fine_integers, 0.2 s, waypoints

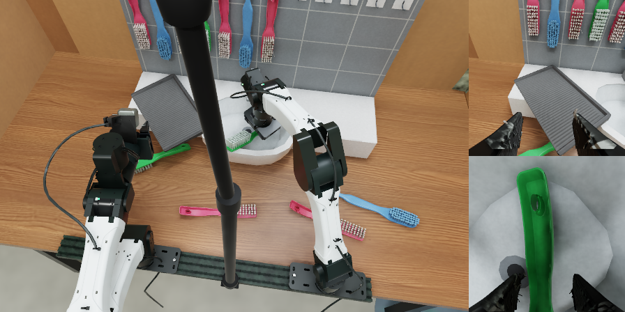R 422 -32 90, 23 0 -97, -69 -71 -17, 38. L 257 276 285, 96 10 -25, 10 -99 1, 45. Camera -210 -34 981, 51 7 -86, 13 -99 0
42169,-3200,9036,-28012,11617,-3305,3823,25701,27571,28465,-24374,-1322,-18828,4510

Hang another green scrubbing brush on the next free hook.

42307,-3587,10567,-27073,11655,-3970,3786,25705,27568,28444,-24356,-1332,-18834,4552
